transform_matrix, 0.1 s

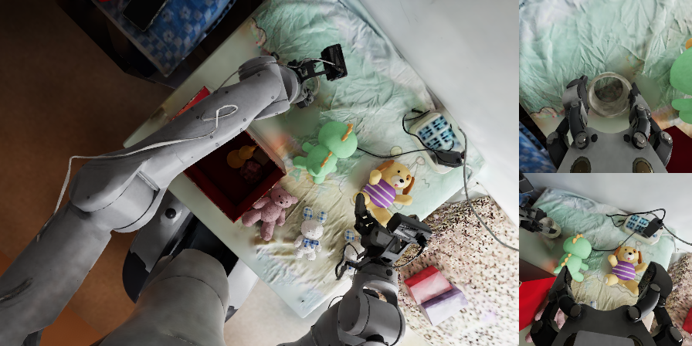R 458 -241 196, 80 13 -58, 15 -99 -1, 121. L 610 37 56, 39 -34 -86, -65 -76 1, 66. Camera 462 99 810, -15 -10 -98, 52 -85 1
right matrix: 0.574 0.155 0.804 0.458 0.085 -0.988 0.129 -0.241 0.815 -0.006 -0.580 0.196; gripper: 0.121
left matrix: 0.655 -0.650 0.386 0.610 -0.557 -0.760 -0.336 0.037 0.512 0.005 -0.859 0.056; gripper: 0.066

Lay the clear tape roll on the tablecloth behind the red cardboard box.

left matrix: 0.650 -0.657 0.383 0.611 -0.562 -0.754 -0.339 0.036 0.511 0.005 -0.859 0.041; gripper: 0.031
